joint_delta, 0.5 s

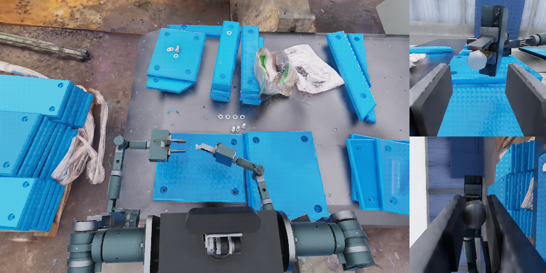R joints -106 101 80 -97 79 56 -8, 411 30 251, 43 90 -4, -2 -3 -100, 15. L joints -95 -90 95 -90 -90 88 82, 417 130 255, -5 -100 0, -100 5 4, 41. Camera 27 42 1396, 36 -2 -93, -3 -100 1

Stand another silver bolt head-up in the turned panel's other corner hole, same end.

R485513498496514492498494 L500500500500500500500499
